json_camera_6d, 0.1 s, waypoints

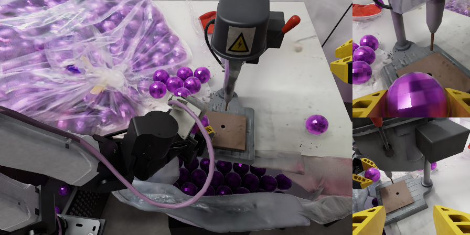R 292 -103 420, -76 -9 65, 55 -62 55, 47. L 47 14 541, 61 -38 69, 76 52 -38, 52. Camera 550, -5 -61 -79
{"right": {"position": [0.292, -0.103, 0.420], "rotation": [-0.355, -0.775, -0.522, 0.551, -0.625, 0.553], "gripper": 0.047}, "left": {"position": [0.047, 0.014, 0.541], "rotation": [0.216, -0.761, -0.612, 0.760, 0.524, -0.384], "gripper": 0.052}}

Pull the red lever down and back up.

{"right": {"position": [0.269, -0.133, 0.381], "rotation": [-0.346, -0.769, -0.537, 0.547, -0.631, 0.550], "gripper": 0.046}, "left": {"position": [0.072, 0.010, 0.536], "rotation": [0.107, -0.737, -0.668, 0.735, 0.510, -0.446], "gripper": 0.047}}
